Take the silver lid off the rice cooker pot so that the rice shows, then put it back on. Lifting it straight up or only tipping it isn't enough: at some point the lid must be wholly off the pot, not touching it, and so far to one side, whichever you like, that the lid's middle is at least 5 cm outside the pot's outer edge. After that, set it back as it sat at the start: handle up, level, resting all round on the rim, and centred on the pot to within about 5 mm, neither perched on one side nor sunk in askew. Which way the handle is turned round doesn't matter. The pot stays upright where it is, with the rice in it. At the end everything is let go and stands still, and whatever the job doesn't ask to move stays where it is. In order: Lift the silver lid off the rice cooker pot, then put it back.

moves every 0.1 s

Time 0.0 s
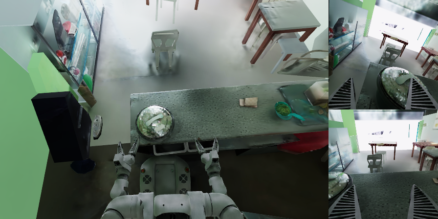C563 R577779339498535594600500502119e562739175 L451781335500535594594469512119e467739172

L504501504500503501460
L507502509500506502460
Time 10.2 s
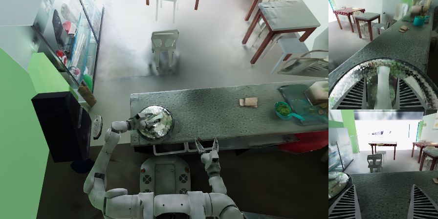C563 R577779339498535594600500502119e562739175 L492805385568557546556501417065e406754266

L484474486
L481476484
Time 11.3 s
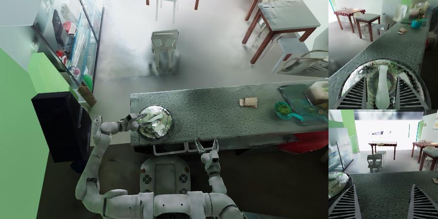C563 R577779339498535594600500502119e562739175 L481792378568557546556500417065e399748259

hold
hold
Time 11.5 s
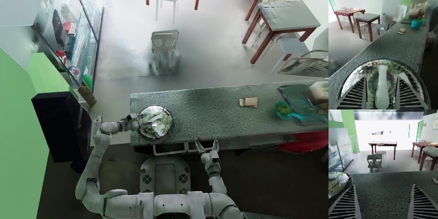C563 R577779339498535594600500502119e562739175 L481792378568557546556500417065e399748259

hold
hold
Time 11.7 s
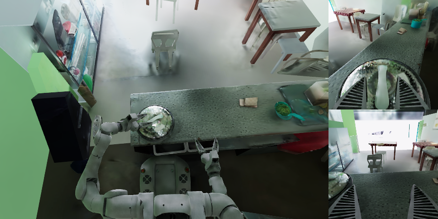C563 R577779339498535594600500502119e562739175 L482792377568557546556500417065e399748259

hold
hold
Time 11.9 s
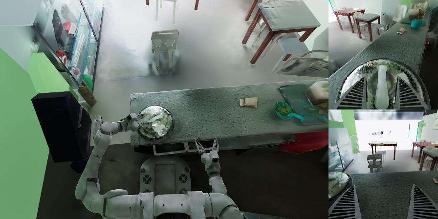C563 R577779339498535594600500502119e562739175 L482792377568557546556500417065e399748259

hold
hold
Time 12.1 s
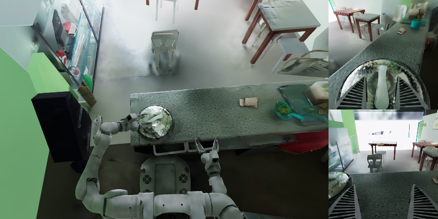C563 R577779339498535594600500502119e562739175 L482792377568557546556500417065e399748259

hold
hold
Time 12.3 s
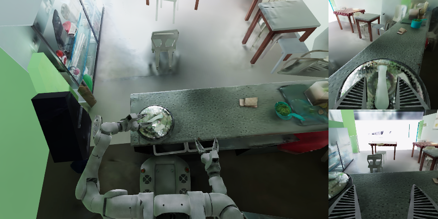C563 R577779339498535594600500502119e562739175 L482792377568557546556500417065e399748259

hold
hold
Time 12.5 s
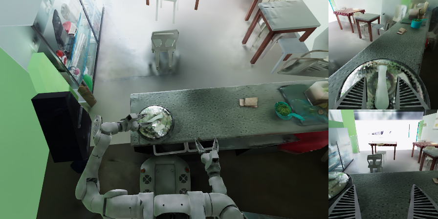C563 R577779339498535594600500502119e562739175 L482792377568557546556500417065e399748259

done
